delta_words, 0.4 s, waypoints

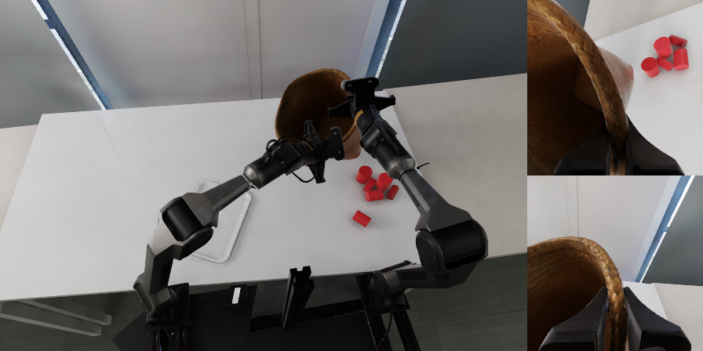R 233 627 645, -1 33 94, 98 -17 7, 17. L 156 726 529, 54 64 54, 18 55 -82, 11. Camera 972, -2 85 53, 100 2 0

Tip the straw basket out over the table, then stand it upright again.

R right 13 down 39 near 47 tipnear 6 cw 4 tipleft 11 close 17 L left 15 down 5 near 45 tipnear 4 cw 4 tipleft 9 close 11
